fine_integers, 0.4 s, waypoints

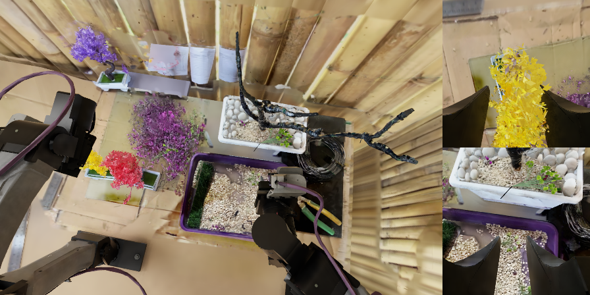R 257 -91 191, 90 17 -39, 19 -98 0, 29. L 232 396 172, 8 64 -77, 99 -13 0, 55. Camera 150 1 763, 28 6 -96, 18 -98 -1
25717,-9052,19066,-25266,-2423,-16728,2910,23243,39640,17207,-19440,-17127,-7090,5454

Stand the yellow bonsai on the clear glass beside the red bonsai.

25712,-9050,19044,-25274,-2423,-16719,2976,23154,39518,16877,-19579,-17002,-6911,6450
